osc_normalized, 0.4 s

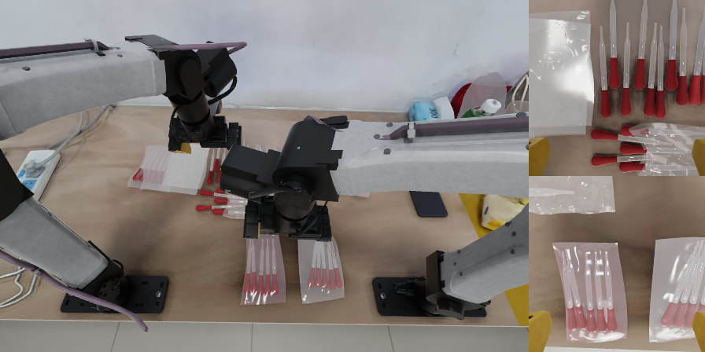R 100 -28 102, 7 4 -100, -1 -100 -4, 93. L 290 136 119, 19 1 -98, 0 -100 0, 93. Camera -79 1 562, 55 2 -83, 1 -100 -2

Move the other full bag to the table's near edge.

[0.059, -0.250, 0.089, -0.030, -0.064, -0.005, -1.00, 0.000, 0.000, 0.000, 0.000, 0.000, 0.000, -0.99]
